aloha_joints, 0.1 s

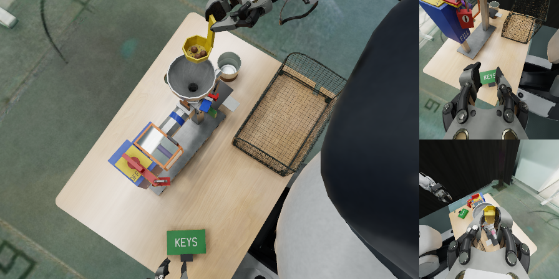R joints -80 11 73 -121 -3 -28 0, 405 -199 508, 50 82 -30, 83 -54 -10, 21. L joints 57 -4 0 -105 61 -13 37, 218 254 241, 35 -81 -47, -92 -39 0, 29. Camera 220 101 1107, 11 -17 -98, -84 -54 0
[0.995, -0.074, 0.001, -1.826, 1.057, -0.225, 0.641, 0.24, -1.393, 0.184, 1.266, -2.106, -0.049, -0.488, 0.002, 0.17]

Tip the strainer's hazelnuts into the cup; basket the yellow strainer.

[0.995, -0.074, 0.001, -1.826, 1.057, -0.225, 0.641, 0.25, -1.366, 0.261, 1.177, -2.043, 0.035, -0.534, -0.035, 0.00]
